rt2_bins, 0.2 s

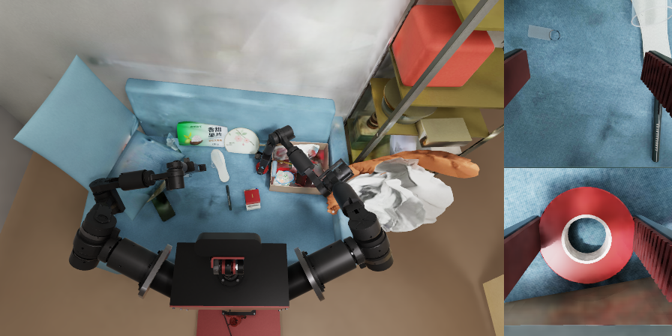R 581 -119 26, 11 10 -99, 95 -29 7, 67. L 481 230 166, 39 -3 -92, 17 -98 10, 84. Camera -178 -43 1491, 46 -1 -89, 0 -100 2

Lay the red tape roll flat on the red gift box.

0 128 128 132 128 128 128 75 128 128 128 128 128 128 1
